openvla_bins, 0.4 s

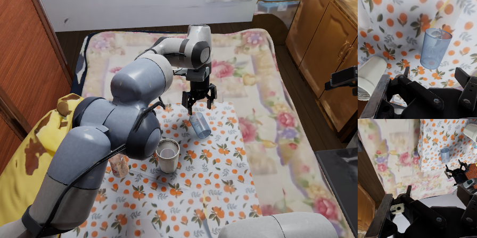R 424 -77 700, -29 19 94, -96 -12 -27, 88. L 86 -30 1091, 4 85 53, 88 -29 39, 88. Camera 958, 0 -62 -78

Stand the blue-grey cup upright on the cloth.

128 128 128 128 128 128 255 131 129 138 129 141 128 255
